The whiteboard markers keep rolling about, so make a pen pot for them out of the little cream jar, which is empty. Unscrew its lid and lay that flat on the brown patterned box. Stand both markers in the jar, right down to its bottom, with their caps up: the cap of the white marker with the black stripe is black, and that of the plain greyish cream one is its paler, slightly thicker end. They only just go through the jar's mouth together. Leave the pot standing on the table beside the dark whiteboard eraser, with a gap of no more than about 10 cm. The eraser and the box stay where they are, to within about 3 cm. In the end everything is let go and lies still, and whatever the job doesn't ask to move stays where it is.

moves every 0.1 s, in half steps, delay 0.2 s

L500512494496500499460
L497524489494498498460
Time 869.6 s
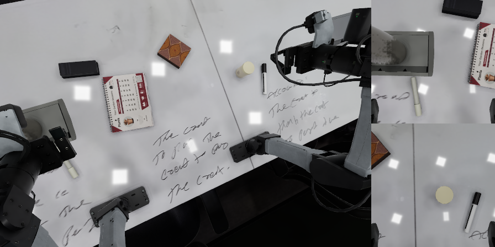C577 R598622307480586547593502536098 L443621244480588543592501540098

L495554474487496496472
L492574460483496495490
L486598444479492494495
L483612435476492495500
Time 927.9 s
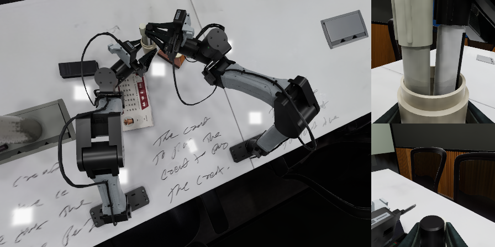C577 R500639323404495528528503596032 L502662321569486571568479430048

hold
hold
R507498498
R511494497
R527484491
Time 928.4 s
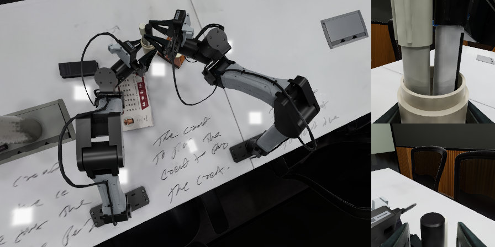C577 R500640323404496528528504596043 L502662321569486571568479430048

R543474487
R563456484 L489500495499498502490
R572434479507502506500 L478502488499494502490
R569430478509504507500 L454504471498488508490
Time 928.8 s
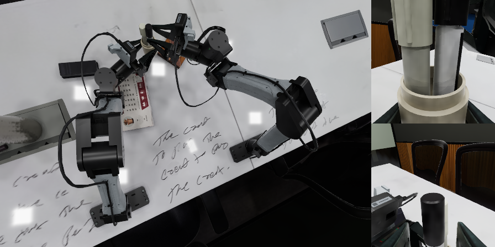C577 R503643322404499528528506596043 L502662321569486571568479430048

R560440477507504506500 L429504457499480510490
R544458483505502505500 L395502446500470516490
R532472488 L378504439499464518490
R521480493 L373510433496460522490
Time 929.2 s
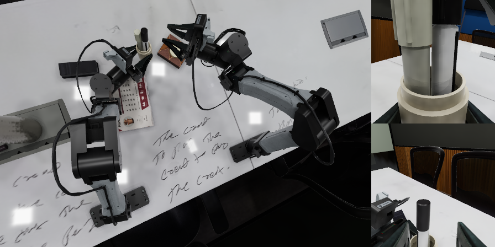C577 R514635319405496530530504595043 L494664314564491576574480436048

R512478493 L373516433494460521490
R510474493 L375522434490460522490
R510474493 L376528432486460521490
R510474494 L381536434484462518490
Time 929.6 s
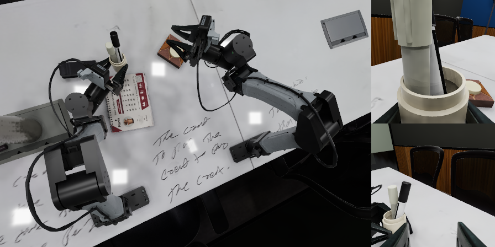C577 R515635318405497530530504595043 L473663302547497588588487453048

R510476494 L387542435483464518490
R507478496 L404558444484472514490
R505486497 L416570450485480510490
L440580461488490505490
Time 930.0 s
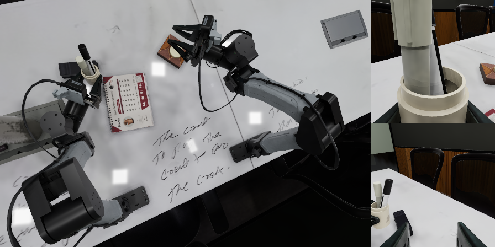C577 R516632318405495530530503595043 L455665291527505596596494473048

L459590470489496501490
R499504502 L482596476490502497490
L495586482494506498490
L502564486499506502490
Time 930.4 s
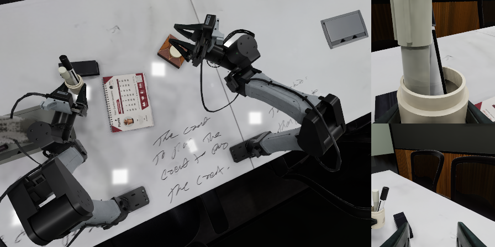C577 R516632318405494530530503595043 L445675286519511598598495481048

L505550491501506502490
L506536493501506502490
L504528495
L503522497
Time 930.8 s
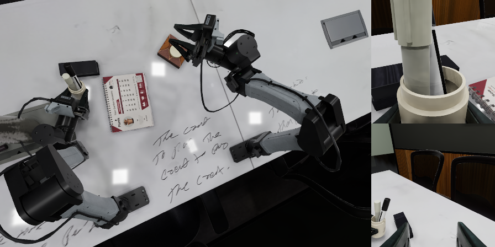C577 R516632318405494530530503595043 L445682285520511597598495481048

L501520496
L501520496
L501522496
L501522496
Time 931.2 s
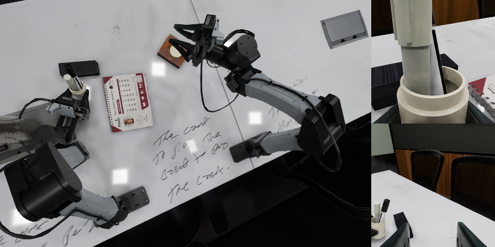C577 R516632318405494530530503595043 L445683285521510597598497480048

L501524496
L501520496
L501510498
L502504501
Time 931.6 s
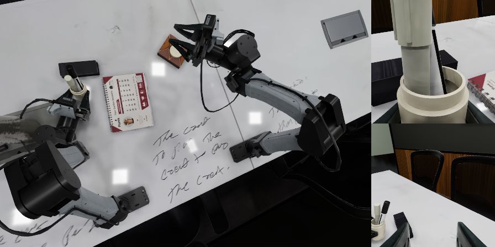C577 R516632318405494530530503595043 L445685285521511597598496479048

L502504501
L500504500
L500504500
L500504500
L501504498
L501504498
L500504500
L501504498
L501504498
L500504500
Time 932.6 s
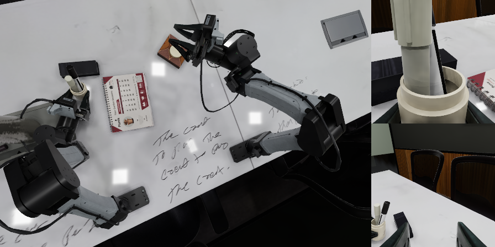C577 R516632318405495530530504595043 L445685285522511597597496478048

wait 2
L500506500
L500508500
L500508500
L501508498
L501508498499498498514
L501508498499498498508
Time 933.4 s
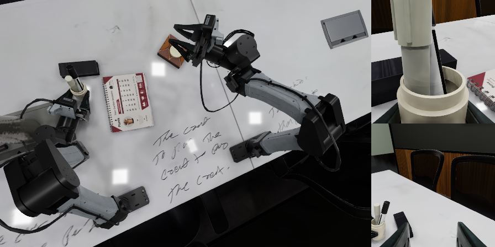C577 R516632318405495530530504595043 L445685285522510597597497478048

L501508498497498497506
hold
L500494500
L499494502
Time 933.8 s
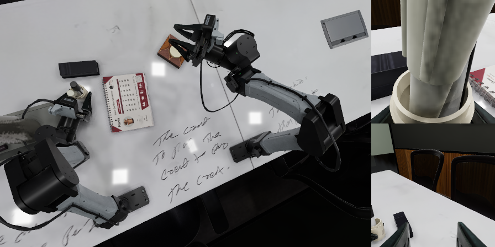C577 R516632318405495530530504595043 L445687284522511597597495478056

L500492500
L500492500502500501516
L502492501502500501516
L502492501502500501509
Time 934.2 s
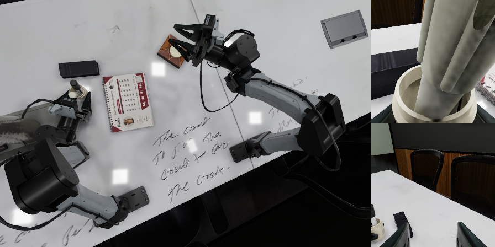C577 R516632318405495530530504595043 L445687284522512597598495479062

L502492501
L500492500
L499492502
L497490497
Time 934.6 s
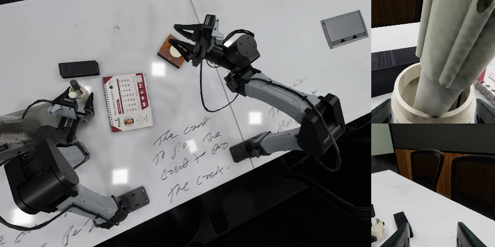C577 R516632318405495530530504595043 L445687284521512597598494479071

L496488491
L494482476
L491476464
L491466452
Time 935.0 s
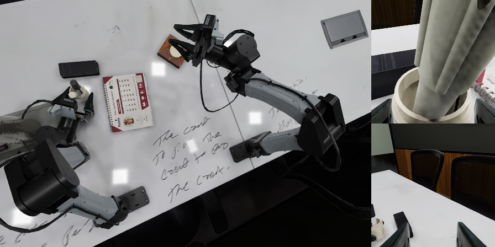C577 R516632318405495530530504595043 L445686283521511597598495479071

L494458446
L504458449498506499500
L509460455498508499500
L513474468496508499500
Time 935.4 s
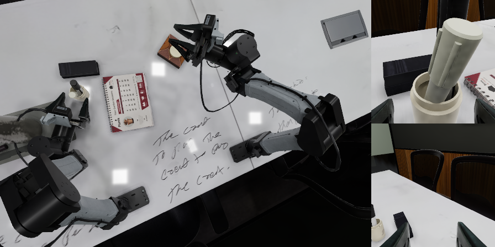C577 R516632318405495530530504595043 L442679276518510598598496482071

L515488475495508496500
L513504485493506496500
L509514490493506496500
L504516493495504496500
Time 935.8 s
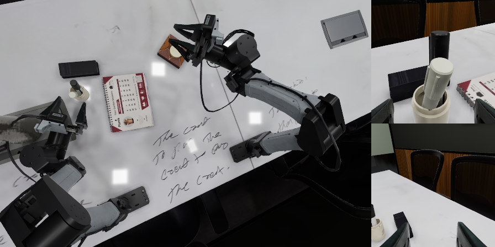C577 R516632318405495530530504595043 L443671272520509598598497480071

L504514495497504497500
L502512494
L503512497
L503512497
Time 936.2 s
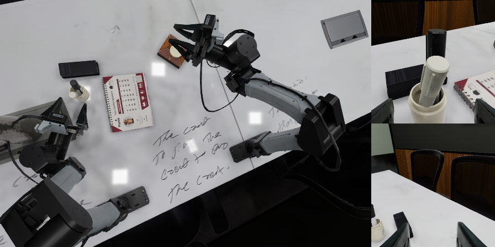C577 R516632318405495530530504595043 L444671271521509597598496479071

L502512499
L502512499
L500510500
L500506500
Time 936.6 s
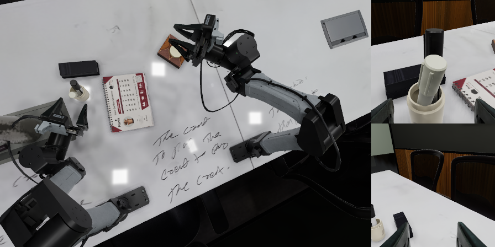C577 R516632318405495530530504595043 L444672271522510597598496478071

hold
hold
hold
L504496493
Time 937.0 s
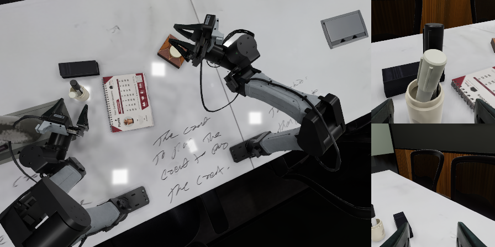C577 R516632318405495530530504595043 L444673271522510597597495478071

L508492486
L522478473
L535460464
L556440464505504505500
L570436466505510505500
L577444478501514502500
